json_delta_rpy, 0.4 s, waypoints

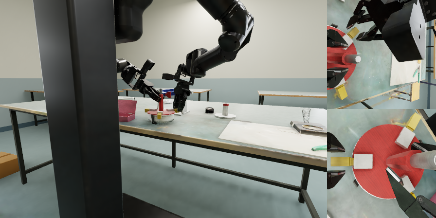R 327 -108 56, -20 14 -97, 59 81 -1, 32. L 246 -41 116, 8 -81 -58, -100 -10 0, 35. Camera -479 -451 212, 87 47 -18, 47 -88 0

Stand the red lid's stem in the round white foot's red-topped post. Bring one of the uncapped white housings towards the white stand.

{"right": {"position": {"x": 2.8, "y": -5.0, "z": 37.1}, "rotation": {"roll": 3.6, "pitch": 1.2, "yaw": -2.5}, "grip": 0.32}, "left": {"position": {"x": -1.8, "y": 8.4, "z": 13.7}, "rotation": {"roll": -0.5, "pitch": -0.2, "yaw": -0.4}, "grip": 0.38}}
